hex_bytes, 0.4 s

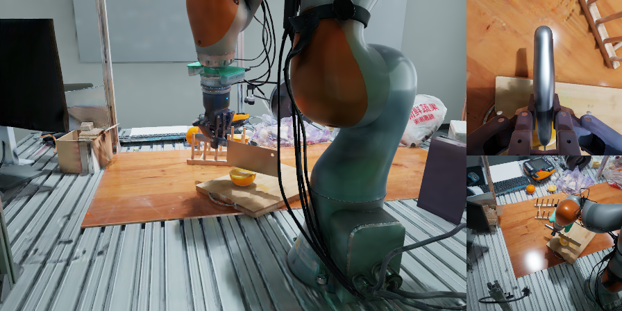R -48 279 1040, -1 98 20, 63 -15 76, 21. Camera 407, 0 29 96, 100 0 0

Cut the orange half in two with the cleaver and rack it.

7F47FE82A800800800FFE
